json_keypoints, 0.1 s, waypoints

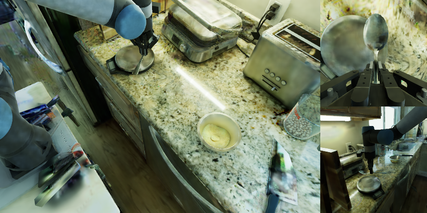R 520 52 93, 0 0 -100, 56 -83 0, 7. Camera 185 -464 620, 35 43 -83, 78 -63 0
{"arm": {"points": [520.2, 52.3, 212.9, 512.9, 63.2, 92.9, 528.0, 40.8, 93.0]}}

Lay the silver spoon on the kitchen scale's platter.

{"arm": {"points": [514.3, 115.1, 199.4, 508.7, 123.4, 79.4, 519.8, 106.6, 79.4]}}
